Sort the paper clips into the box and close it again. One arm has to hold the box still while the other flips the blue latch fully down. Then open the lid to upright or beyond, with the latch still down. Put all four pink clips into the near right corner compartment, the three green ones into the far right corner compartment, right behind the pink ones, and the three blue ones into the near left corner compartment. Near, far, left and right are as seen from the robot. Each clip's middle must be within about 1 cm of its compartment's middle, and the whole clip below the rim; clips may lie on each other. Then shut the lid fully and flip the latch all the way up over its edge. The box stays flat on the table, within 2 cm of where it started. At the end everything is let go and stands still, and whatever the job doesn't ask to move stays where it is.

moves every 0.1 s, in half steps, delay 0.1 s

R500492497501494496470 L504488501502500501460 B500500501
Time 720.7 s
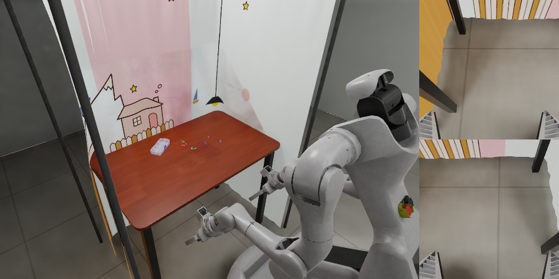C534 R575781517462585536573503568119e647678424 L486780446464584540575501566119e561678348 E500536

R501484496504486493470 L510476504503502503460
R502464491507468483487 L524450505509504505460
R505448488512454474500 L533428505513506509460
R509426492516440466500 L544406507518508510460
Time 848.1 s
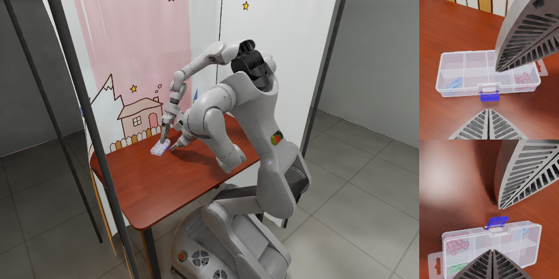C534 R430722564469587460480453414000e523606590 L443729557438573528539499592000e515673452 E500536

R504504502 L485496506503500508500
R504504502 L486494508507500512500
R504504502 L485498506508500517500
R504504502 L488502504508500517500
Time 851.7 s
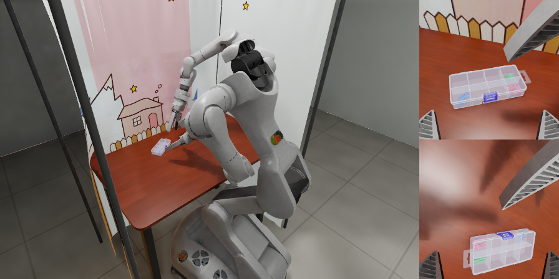C534 R445706574471587461480454413118e538593596 L449715551434563541552498585118e522674436 E500536

R496496501
R497498500
hold
hold
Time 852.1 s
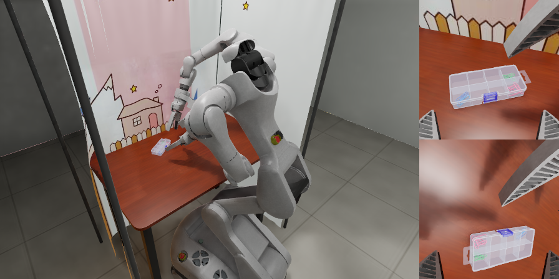C534 R444705574470587461480454414118e538593596 L449715551434563541552498585118e522674436 E500536

hold
hold
hold
hold
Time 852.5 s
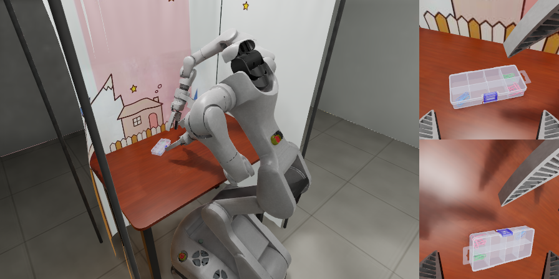C534 R444705574470587461480454414118e538593596 L449715551434563541552498585118e522674436 E500536

hold
hold
hold
hold
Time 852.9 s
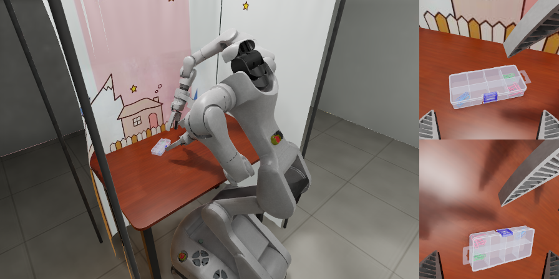C534 R444705574470587461480454414118e538593596 L449715551434563541552498585118e522674436 E500536

hold
hold
hold
hold
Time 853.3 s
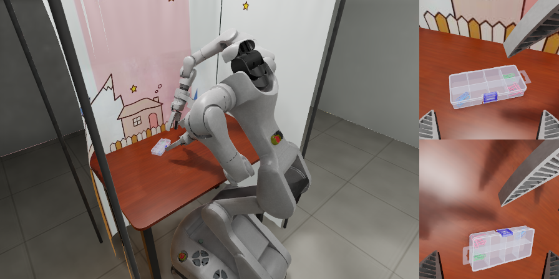C534 R444705574470587461480454414118e538593596 L449715551434563541552498585118e522674436 E500536

done
